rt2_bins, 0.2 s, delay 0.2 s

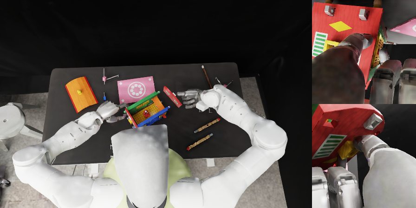R 463 -143 189, -8 100 -6, -22 4 98, 22, tips -40 -78 198, -37 -107 197, -20 -74 103, 1 -77 96, 20 -84 87. L 418 120 79, 13 -67 -73, 89 -24 38, 20, tips -43 79 197, -42 107 197, -20 74 102, 0 76 96, 18 82 86. Camera 58 -20 1217, 33 -2 -94, -3 -100 1

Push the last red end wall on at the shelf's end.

0 130 128 118 130 134 124 255 128 128 128 128 128 128 128 128 128 128 128 128 128 128 128 128 128 128 128 128 128 202 128 128 128 128 128 128 128 128 128 128 128 128 128 128 128
